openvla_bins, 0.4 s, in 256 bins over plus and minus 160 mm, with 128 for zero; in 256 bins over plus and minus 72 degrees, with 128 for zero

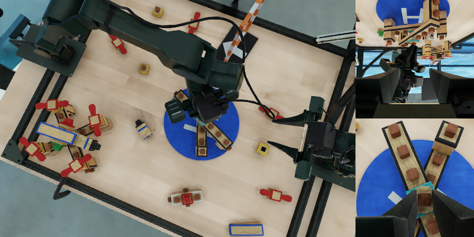R 74 -6 655, 20 59 78, -93 37 -5, 14. L 238 34 566, -84 -17 52, -28 95 -15, 49. Camera 766, -1 -15 -99

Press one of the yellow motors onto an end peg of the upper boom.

120 110 116 129 128 130 98 128 128 128 128 128 128 159
